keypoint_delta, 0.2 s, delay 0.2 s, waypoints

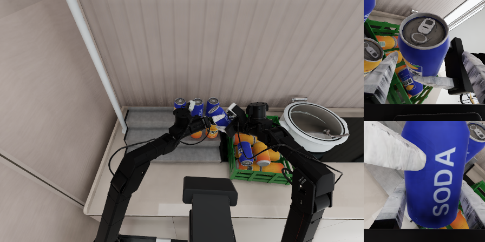R 179 557 490, -57 49 66, 68 -16 71, 66. L 141 523 485, 86 7 50, 38 -76 -53, 90. Camera 843, 0 75 67, 100 1 0

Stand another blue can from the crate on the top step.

R500500501528493528472507470 L528510517485534520515474476
